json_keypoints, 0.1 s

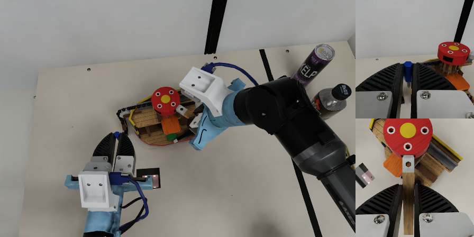R 333 -105 195, 32 34 -88, 75 -66 1, 14. L 295 71 208, 97 -12 -19, -13 -99 0, 11. Camera 121 -39 710, 38 -4 -92, -11 -99 0
{"right": {"points": [294.8, -146.2, 300.6, 320.6, -93.6, 194.5, 346.0, -116.2, 195.0]}, "left": {"points": [178.2, 85.6, 231.3, 293.1, 55.4, 208.5, 297.0, 86.0, 208.4]}}

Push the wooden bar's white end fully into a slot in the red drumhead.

{"right": {"points": [301.4, -140.3, 294.8, 331.6, -91.7, 188.8, 346.5, -105.1, 188.8]}, "left": {"points": [178.2, 85.7, 231.1, 293.8, 60.9, 208.5, 296.3, 80.7, 208.4]}}
